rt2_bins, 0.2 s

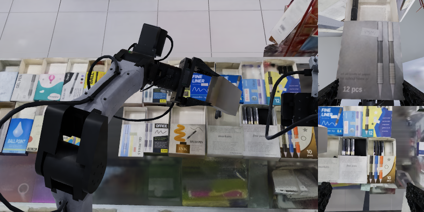R 316 -258 206, 44 -1 -90, -2 -100 0, 94. L 379 -61 188, -14 -94 -30, 88 -25 39, 67. Camera -16 19 846, 47 6 -88, 3 -100 -5

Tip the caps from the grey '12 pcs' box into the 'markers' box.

0 128 128 128 128 128 128 1 131 131 127 121 135 130 91
